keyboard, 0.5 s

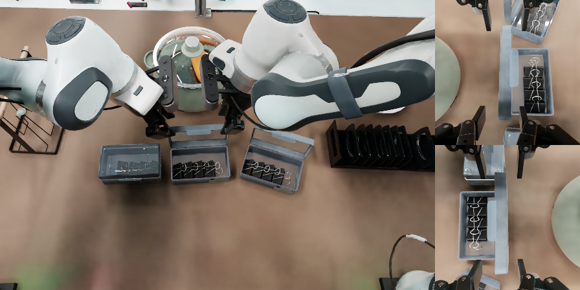R 45 699 419, -23 97 -1, -10 -2 99, 49. L -91 702 411, 39 92 5, 10 2 -100, 47. Camera 863, 4 89 45, 100 -4 0

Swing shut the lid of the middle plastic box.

R> a4 f19 w1 l2 x1 L> d9 f16 w2 l2
